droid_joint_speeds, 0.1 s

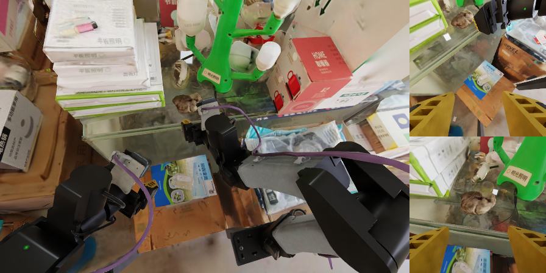R joints 23 95 27 39 14 7, 381 -140 71, 88 11 -46, 13 -99 1, 76. L joints -41 61 29 -11 3 3, 226 50 115, 52 -52 -68, -71 -70 0, 61. Camera 95 -22 615, 37 -20 -91, -23 -97 12

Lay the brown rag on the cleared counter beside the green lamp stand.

done
